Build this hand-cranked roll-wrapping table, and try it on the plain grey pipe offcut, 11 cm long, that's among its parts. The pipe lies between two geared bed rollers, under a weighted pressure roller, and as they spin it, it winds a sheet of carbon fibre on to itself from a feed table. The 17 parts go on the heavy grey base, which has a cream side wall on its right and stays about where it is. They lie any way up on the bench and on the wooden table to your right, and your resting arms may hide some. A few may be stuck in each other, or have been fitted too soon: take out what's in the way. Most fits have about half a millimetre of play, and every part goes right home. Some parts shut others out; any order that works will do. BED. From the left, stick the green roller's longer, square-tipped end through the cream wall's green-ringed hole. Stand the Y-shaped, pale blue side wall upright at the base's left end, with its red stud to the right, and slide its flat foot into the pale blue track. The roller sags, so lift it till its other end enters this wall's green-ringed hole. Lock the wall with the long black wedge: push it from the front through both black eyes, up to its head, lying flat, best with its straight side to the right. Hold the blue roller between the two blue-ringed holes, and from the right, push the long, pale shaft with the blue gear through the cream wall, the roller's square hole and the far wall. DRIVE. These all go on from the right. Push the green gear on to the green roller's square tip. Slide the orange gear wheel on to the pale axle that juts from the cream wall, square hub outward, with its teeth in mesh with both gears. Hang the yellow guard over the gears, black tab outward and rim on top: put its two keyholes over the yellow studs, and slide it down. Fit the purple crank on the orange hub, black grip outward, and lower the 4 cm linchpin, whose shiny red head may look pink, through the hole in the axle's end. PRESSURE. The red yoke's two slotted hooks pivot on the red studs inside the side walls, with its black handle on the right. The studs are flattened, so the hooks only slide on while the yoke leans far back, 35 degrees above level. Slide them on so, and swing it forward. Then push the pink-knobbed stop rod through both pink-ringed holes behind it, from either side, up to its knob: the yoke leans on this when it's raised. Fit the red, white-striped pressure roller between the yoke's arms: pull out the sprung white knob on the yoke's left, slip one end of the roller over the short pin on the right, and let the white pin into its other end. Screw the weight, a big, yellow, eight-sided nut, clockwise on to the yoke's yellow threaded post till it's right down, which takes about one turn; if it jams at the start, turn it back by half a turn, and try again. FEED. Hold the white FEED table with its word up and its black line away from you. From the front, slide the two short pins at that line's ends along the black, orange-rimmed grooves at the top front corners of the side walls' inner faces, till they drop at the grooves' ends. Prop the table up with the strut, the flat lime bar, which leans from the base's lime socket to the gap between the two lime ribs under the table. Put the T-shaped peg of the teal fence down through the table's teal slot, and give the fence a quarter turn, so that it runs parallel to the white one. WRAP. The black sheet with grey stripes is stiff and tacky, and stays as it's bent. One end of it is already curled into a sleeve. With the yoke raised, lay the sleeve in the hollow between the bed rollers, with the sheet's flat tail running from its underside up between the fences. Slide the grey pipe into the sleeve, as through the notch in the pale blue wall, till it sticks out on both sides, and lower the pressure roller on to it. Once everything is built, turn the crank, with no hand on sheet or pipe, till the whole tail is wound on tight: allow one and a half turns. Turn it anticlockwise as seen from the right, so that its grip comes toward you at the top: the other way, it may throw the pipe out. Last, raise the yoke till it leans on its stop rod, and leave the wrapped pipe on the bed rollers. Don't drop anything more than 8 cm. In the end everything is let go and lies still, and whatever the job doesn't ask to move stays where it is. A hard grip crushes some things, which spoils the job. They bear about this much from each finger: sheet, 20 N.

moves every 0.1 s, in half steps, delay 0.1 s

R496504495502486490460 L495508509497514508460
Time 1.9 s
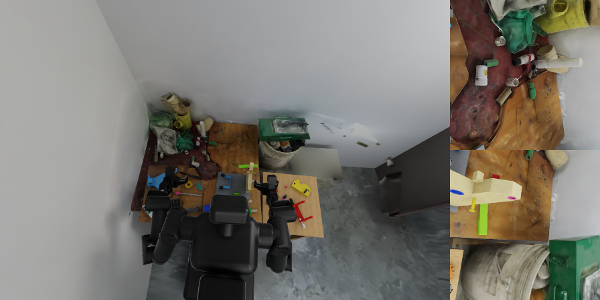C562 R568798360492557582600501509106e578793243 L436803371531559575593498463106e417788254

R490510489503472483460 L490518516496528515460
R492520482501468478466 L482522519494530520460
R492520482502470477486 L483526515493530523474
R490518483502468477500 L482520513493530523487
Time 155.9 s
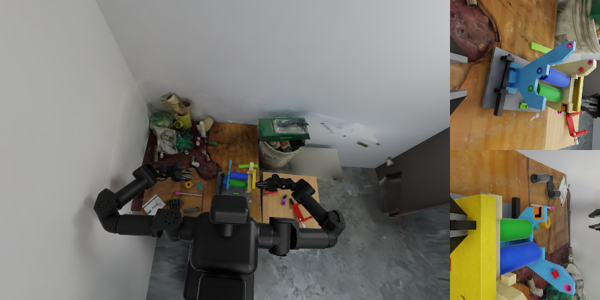C562 R559818353414550510511500599010e631753276 L453803363577563509511500401029e376730289

R498506501
R499504503
R501504502
R503504501
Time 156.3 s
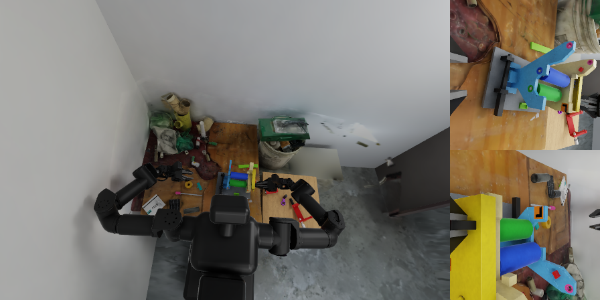C562 R559819353414550510511500599010e631753276 L453803363577563509511500401029e376730289

R503504497
R502504495
R497504495
R496504495
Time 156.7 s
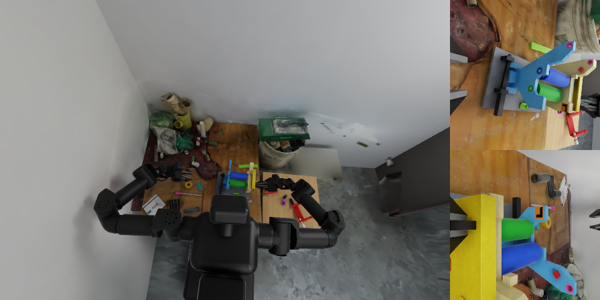C562 R559819353414550510511500599010e631753276 L453803363577563509511500401029e376730289

R497508497
R499512498
R500514500
R501514502
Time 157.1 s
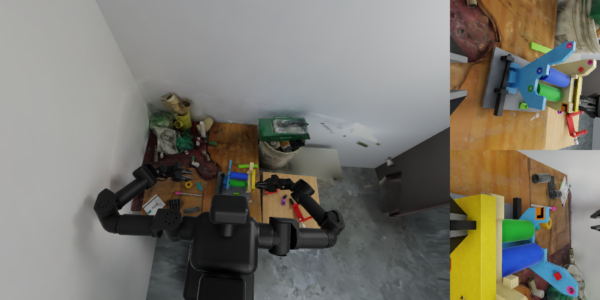C562 R559820353414550510511500599010e631754276 L453803363577563509511500401029e376730289

R500510500
R500504500
hold
hold
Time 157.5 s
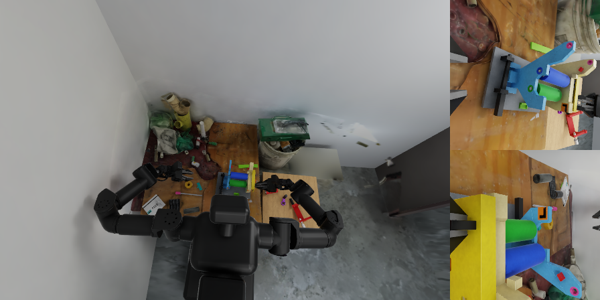C562 R559821353414550509511500599010e630755276 L453803363577563509511500401029e376730289

R500500500500500500515
R500500500500500500515
R500500500500500500512
hold
R527484496
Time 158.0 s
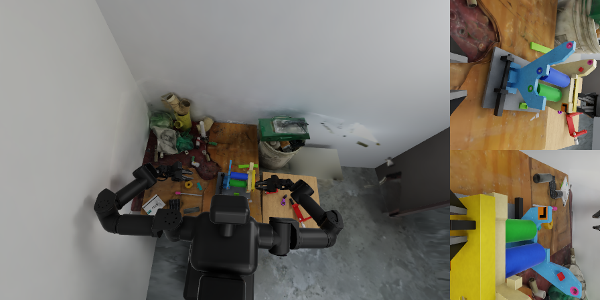C562 R559820353414549509511500599023e631753275 L453803363577563509511500401029e376730289

R552470493
R545480497
R537502494506490489500
R543510489513480481500
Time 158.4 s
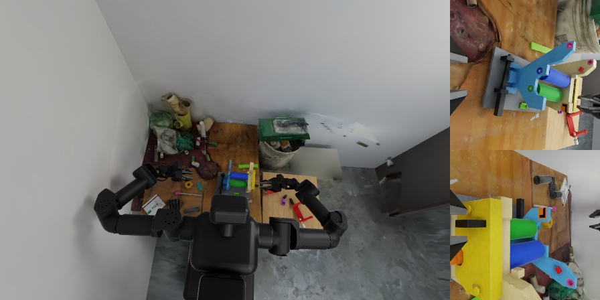C562 R567818351415552507507498600023e633750275 L453803363577563509511500401029e376730289

R550514494516478477500
R544520495515478475500
R538522496515478475526
R535522495516476477526
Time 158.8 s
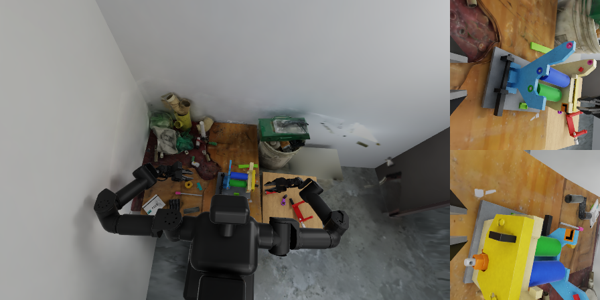C562 R576822350425566501489487599032e633749276 L453803363577563509511500401029e376730289

R534522493516476477517
R534524493516476477500
R536524492516476477500
R537524494516476477500
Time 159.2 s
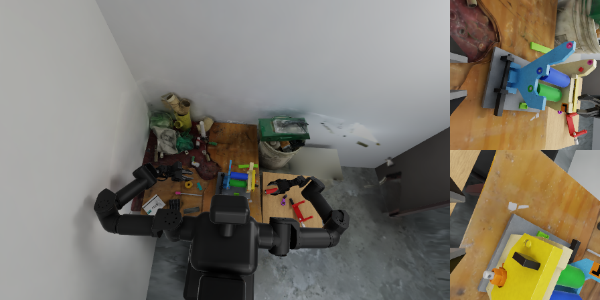C562 R584827348438579497468479592049e633749277 L453803363577563509511500401029e376730289

R535522495516476477500
R535522495515476475500
R536522492515476475500
R536522492516476477500
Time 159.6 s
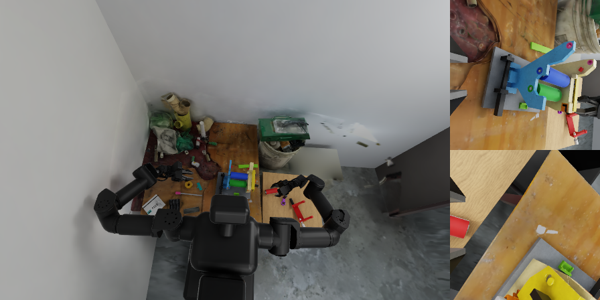C562 R592833346454589497448476582049e633748277 L453803363577563509511500401029e376730289

R536522492516476477500
R536522492515476475500
R536520492515476475500
R535520490514476478500
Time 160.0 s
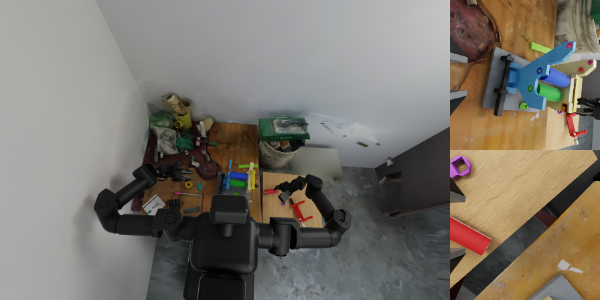C562 R600838345471596502430478568049e634746277 L453803363577563509511500401029e376730289

R534524488514476478500
R534524488513476476500
R536524488513474476500
R534524488515476475500
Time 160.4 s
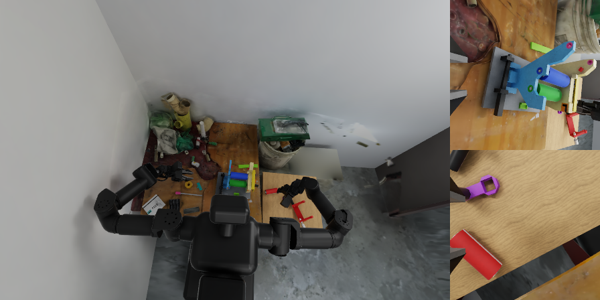C562 R608843344487599509416484551049e634744275 L453803363577563509511500401029e376730289

R519514489507486486500
R514512487507488490500
R523516494511486486500
R521516488507486486500
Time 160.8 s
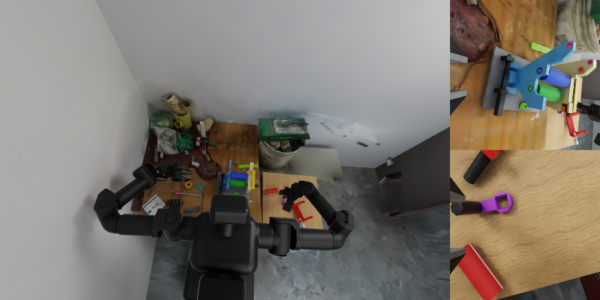C562 R613846343497599516409491541049e635742273 L453803363577563509511500401029e376730289

R509510491503492492500
R510508493503492492500
R513508494505492491500
R510508493504492494500
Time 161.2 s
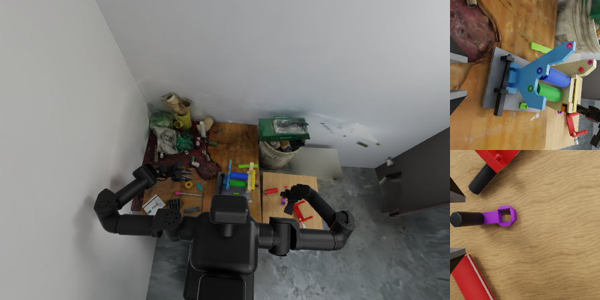C562 R615847342503598520406495535049e635741272 L453803363577563509511500401029e376730289

R510508493504492494500
R510508493503494492500
R510508493503494492500
R508508494502494495500
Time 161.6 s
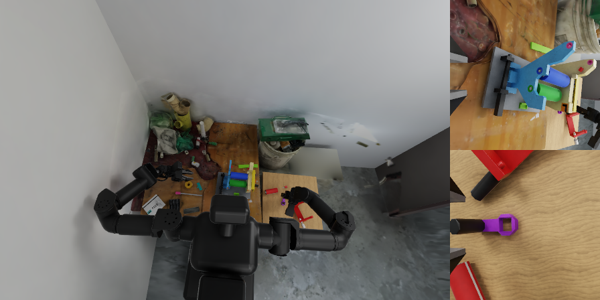C562 R617849342506597523404499530049e636740272 L453803363577563509511500401029e376730289

R504504494
R503502497
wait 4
R489510472
R480520448497500499500
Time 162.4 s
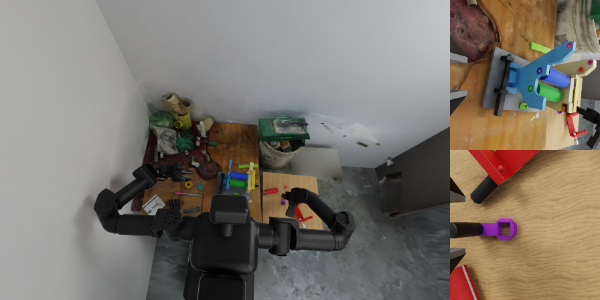C562 R618850341507597524404500529049e636740271 L453803363577563509511500401029e376730289

R473526437494498501500
R483516459
R495522485
R500532500
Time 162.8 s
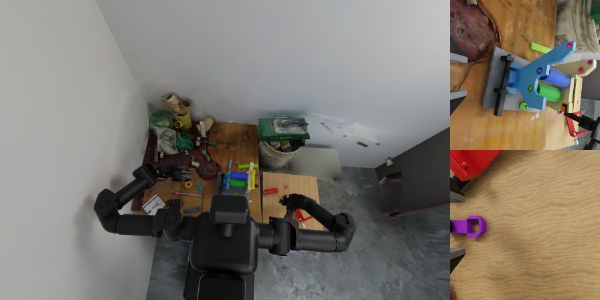C562 R615854332507597522404501528049e636739269 L453803363577563509511500401029e376730289

R496534502
R498526501
R498518501
R499516503
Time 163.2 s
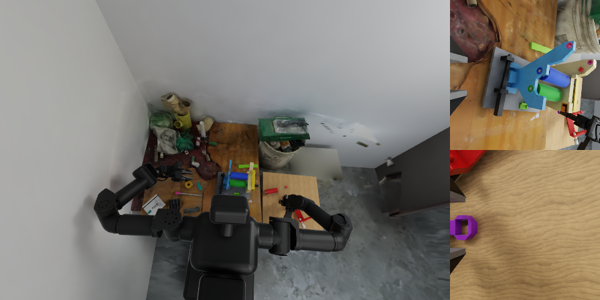C562 R615859333507597522404501528049e635743270 L453803363577563509511500401029e376730289

R497514503
R499512503
R498512505
R498514505
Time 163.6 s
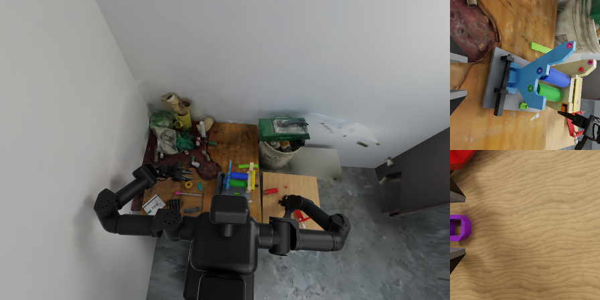C562 R615862333507597522404501528049e634746270 L453803363577563509511500401029e376730289

R498510505
R499504503501500502464
R499502503501500502464
R498500501500500500475
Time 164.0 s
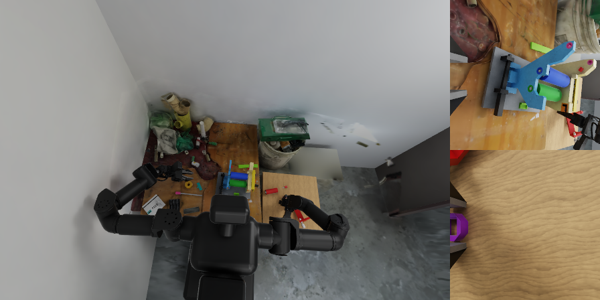C562 R614863333506597522404500528029e634747271 L453803363577563509511500401029e376730289

R501500502500500500484
R501500502500500500484
R498500501500500500484
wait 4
R496474502498502501490
R495448503497504503490
R492436517492512510490
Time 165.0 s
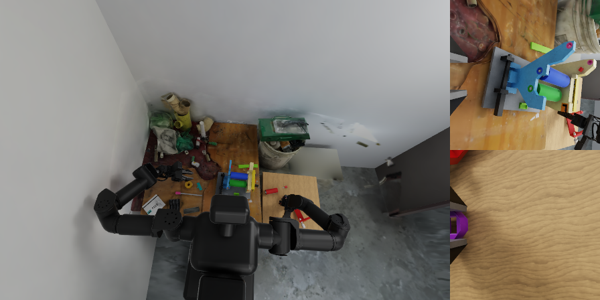C562 R613859333505598520404499529029e634745271 L453803363577563509511500401029e376730289

R483442521484518518490
R479446532483522521490
R479450532483522521490
R479456530483522521490
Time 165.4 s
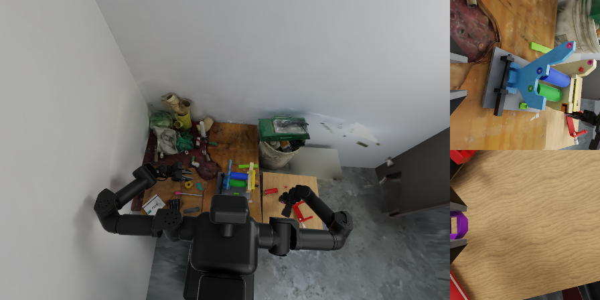C562 R608848336491599506411490544029e634744274 L453803363577563509511500401029e376730289

R480462529483522521490
R478472528483522521490
R478478528483524521490
R477484526481524522490
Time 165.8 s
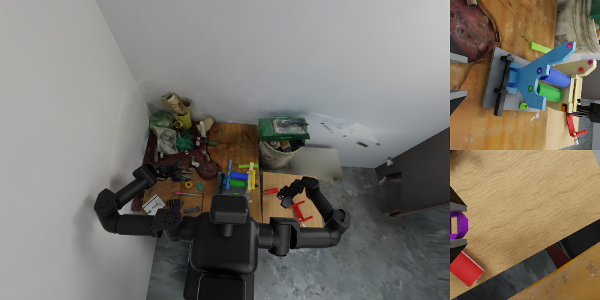C562 R602842341476597494422484560029e632749279 L453803363577563509511500401029e376730289

R478490524481522522490
R475494523481522522490
R475494523481524522490
R475494523481524522490
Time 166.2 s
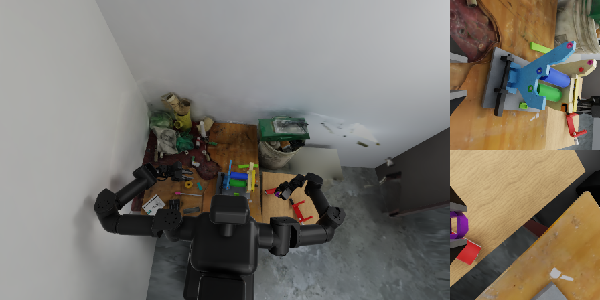C562 R596840345458590486436482575029e628755284 L453803363577563509511500401029e376730289

R477494522481522522490
R477494522481522522490
R475494523481522522490
R474494521480524523490
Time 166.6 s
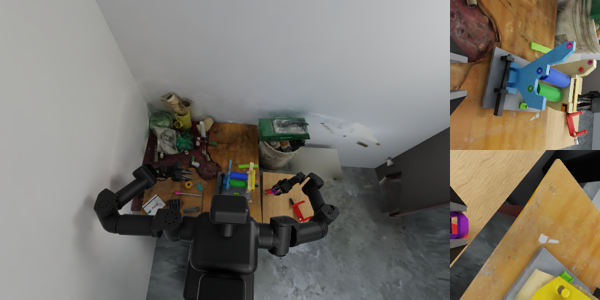C562 R591838349441579482452484586029e624761289 L453803363577563509511500401029e376730289

R474494521480524523490
R476494520481522520490
R476494520481522520490
R474494521480522523490
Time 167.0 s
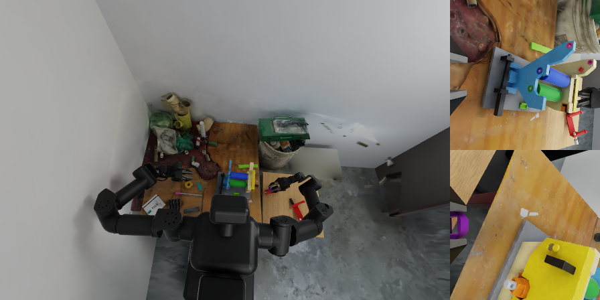C562 R585836353426565483470491595029e620766293 L453803363577563509511500401029e376730289

R474494521480522523490
R474494521481524522490
R476494520481524522490
R477496517480522523490
